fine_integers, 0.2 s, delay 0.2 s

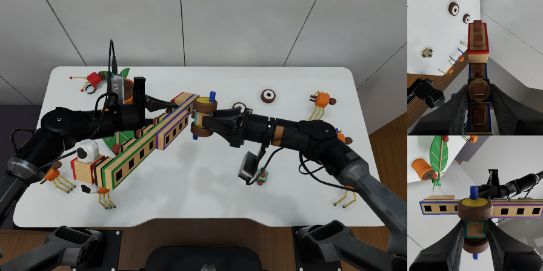R 244 -26 345, 29 95 -13, -70 31 64, 31. L 269 63 331, 28 -89 -37, 67 -10 74, 31. Camera -1 -1 854, 38 -1 -93, -2 -100 1
24444,-2592,34512,-5395,18626,14132,3097,26911,6278,33111,17365,9025,-2265,3054

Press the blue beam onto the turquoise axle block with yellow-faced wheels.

24558,-1971,34077,-5393,18670,14145,0,26901,6282,33305,17287,9006,-2235,0
